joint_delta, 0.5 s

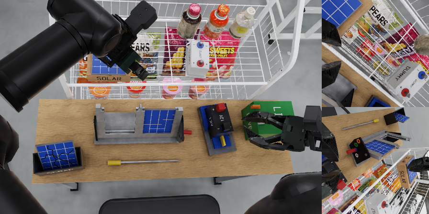R joints 30 -54 0 -131 -23 29 38, 329 -165 100, 32 72 -62, 91 -42 -1, 30. L joints 110 138 101 -88 74 66 -9, 507 143 85, 15 -35 -92, -74 -66 13, 30. Camera 133 204 854, 31 -15 -94, -5 -99 14

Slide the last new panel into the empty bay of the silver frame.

R500500500500500500500501 L554506592578682478791501
